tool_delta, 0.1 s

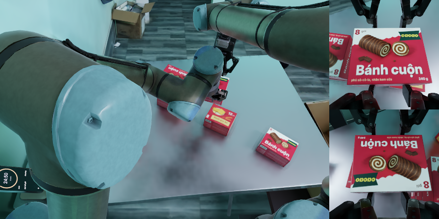R 204 683 689, -16 91 -39, -92 0 39, 48. L 159 682 583, 16 91 39, 92 0 -38, 48. Camera 884, 0 79 61, 100 0 0

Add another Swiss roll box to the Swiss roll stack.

R504511489500500501501 L506488490500500501500
